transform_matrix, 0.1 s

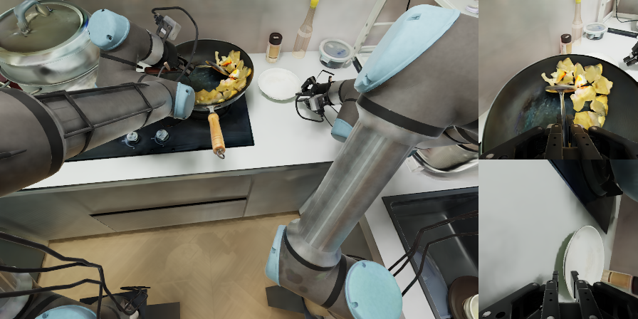R 661 -361 59, 63 33 -71, 63 32 71, 22. L 685 42 204, 49 -48 -73, -77 -64 -9, 10. Camera 34 4 742, 48 -12 -87, -14 -99 6
right matrix: -0.457 0.632 0.626 0.661 0.890 0.316 0.330 -0.361 0.011 0.708 -0.706 0.059; gripper: 0.022
left matrix: 0.421 -0.766 0.486 0.685 -0.607 -0.636 -0.476 0.042 0.674 -0.095 -0.733 0.204; gripper: 0.010

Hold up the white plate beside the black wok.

right matrix: -0.457 0.632 0.626 0.665 0.890 0.316 0.330 -0.359 0.011 0.708 -0.707 0.055
left matrix: 0.421 -0.766 0.486 0.685 -0.607 -0.636 -0.476 0.042 0.674 -0.094 -0.733 0.204; gripper: 0.000
